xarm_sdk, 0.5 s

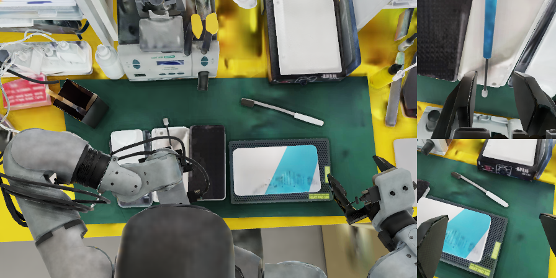R 171 -277 183, 74 32 -59, 38 -93 -4, 82. L 185 50 72, 16 2 -99, -28 96 -3, 32. Camera 134 -5 854, 12 -3 -99, 3 -100 3
right.set_servo_cartesian([171.0, -276.8, 183.3, -176.6, -53.8, 19.3])
right.set_gripper_position(850)
left.set_servo_cartesian([185.2, 50.4, 72.2, -178.2, 9.2, -163.4])
left.set_gripper_position(337)

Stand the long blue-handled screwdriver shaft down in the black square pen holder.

right.set_servo_cartesian([171.1, -276.8, 183.4, -176.6, -53.8, 19.4])
left.set_servo_cartesian([162.7, 33.9, 69.0, -179.5, 3.5, -165.4])
left.set_gripper_position(345)
